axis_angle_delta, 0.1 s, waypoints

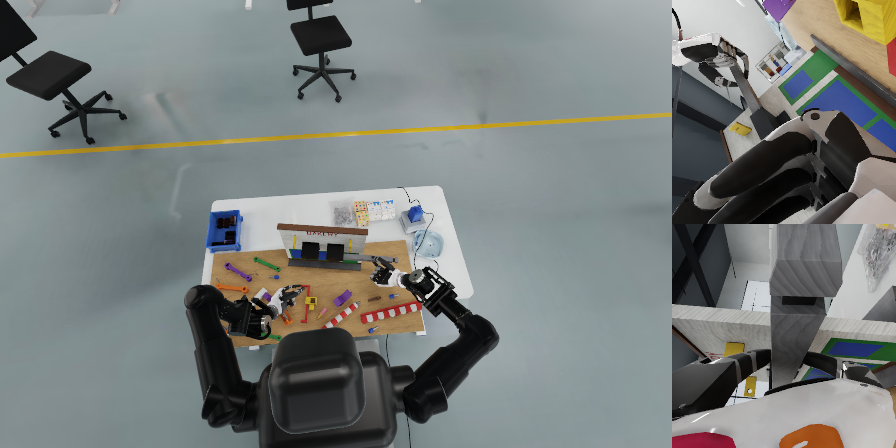R 474 -177 193, 78 63 1, 6 -6 -100, 19, tips -24 124 188, -26 165 195, -32 130 140, -50 131 137, -69 135 136. L 378 103 144, 52 -85 -8, 54 40 -74, 28, tips 25 123 190, 26 171 195, 33 132 138, 50 134 137, 68 137 134. Camera 8 -25 1314, 49 -1 -87, -2 -100 0

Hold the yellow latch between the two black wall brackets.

right position: 0.0 0.0 0.0; rotation: 0.54 0.23 0.81 0.4; gripper: 0.0; thumb: 0.0 0.0 0.0; index: 0.0 0.0 0.0
left position: 1.4 0.4 -1.4; rotation: 0.59 -0.49 -0.65 26.1; gripper: 2.2; thumb: 0.0 0.1 0.0; index: 0.0 -0.1 0.0
